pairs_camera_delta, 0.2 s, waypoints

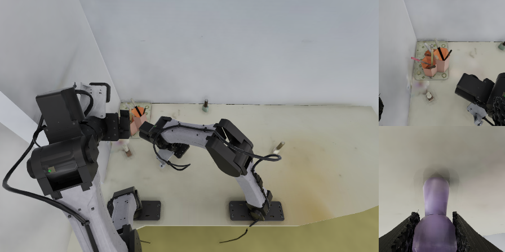R -29 85 895, 31 18 93, -71 -60 36, 31. L -212 -26 550, -2 -33 94, 100 3 3, 94. Camera 856, 3 -52 -85

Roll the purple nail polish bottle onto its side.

R: position x=+2 y=-8 z=-13 rotation rx=-2.2 ry=-2.3 rz=+2.7 grip=-31 | L: position x=+0 y=+0 z=+0 rotation rx=+0.0 ry=+0.1 rz=-0.3
